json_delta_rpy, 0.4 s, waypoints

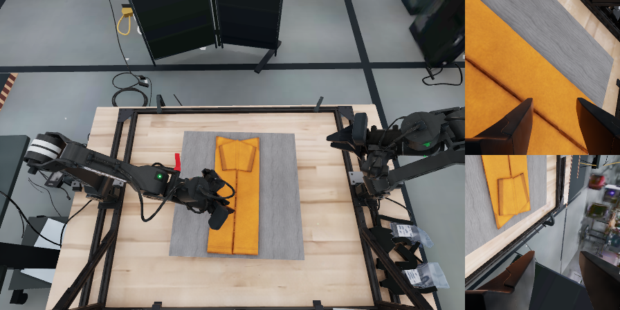R 35 -235 364, 29 80 -53, 2 55 84, 33. L -81 31 165, -7 -75 -66, -75 -40 53, 33. Camera -258 13 926, 42 0 -91, -1 -100 -1

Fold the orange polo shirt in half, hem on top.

{"right": {"position": {"x": -0.7, "y": 5.9, "z": -3.3}, "rotation": {"roll": -2.3, "pitch": 0.2, "yaw": 0.1}}, "left": {"position": {"x": -55.0, "y": 5.4, "z": -10.0}, "rotation": {"roll": 3.0, "pitch": -14.2, "yaw": -12.3}, "grip": 0.43}}
